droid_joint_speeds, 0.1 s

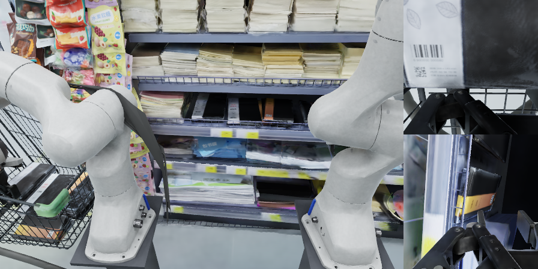R joints -14 -2 -9 -168 141 131 -81, 417 -383 110, 86 15 -48, 47 8 88, 44. L joints 72 68 -1 -84 12 146 -108, 192 901 -195, -12 -9 -99, -19 -97 12, 70. Camera -525 -3 700, 80 9 -59, 8 -100 -5

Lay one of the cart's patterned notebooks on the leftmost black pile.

[0.00, 0.00, 0.00, 0.00, 0.00, 0.00, 0.00, 0.49, 0.00, -0.01, 0.00, -0.02, -0.01, 0.01, 0.00, 0.21]
